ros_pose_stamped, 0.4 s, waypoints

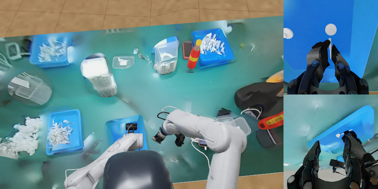R 427 -122 117, 0 31 -95, -85 50 17, 49. L 413 13 19, 18 0 -98, -2 -100 -1, 2. Camera 75 -23 1335, 46 -2 -89, -6 -100 -1
right_pose: {position: {x: 0.4269, y: -0.1222, z: 0.1170}, orientation: {x: -0.482, y: 0.862, z: 0.140, w: 0.077}}
right_gripper: {position: 0.0494}
left_pose: {position: {x: 0.4128, y: 0.0134, z: 0.0194}, orientation: {x: -0.996, y: 0.012, z: -0.089, w: 0.002}}
left_gripper: {position: 0.0019}

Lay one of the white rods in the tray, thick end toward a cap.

right_pose: {position: {x: 0.4266, y: -0.1223, z: 0.1169}, orientation: {x: -0.482, y: 0.862, z: 0.139, w: 0.077}}
right_gripper: {position: 0.0499}
left_pose: {position: {x: 0.4093, y: 0.0122, z: 0.0172}, orientation: {x: -0.996, y: 0.012, z: -0.084, w: 0.000}}
left_gripper: {position: 0.0000}
